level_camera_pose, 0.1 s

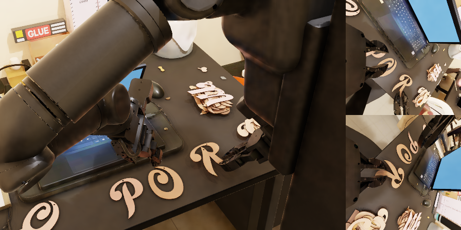R 143 800 837, -59 75 29, 43 -1 90, 20. L -71 742 789, 10 87 49, 98 0 -21, 41. Camera 838, 0 61 79, 100 0 0
R536700459441575529543499590020 L482686447510587549598500479041

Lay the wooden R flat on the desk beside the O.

R533702458441575529543499590000 L482685447511587549598500478040
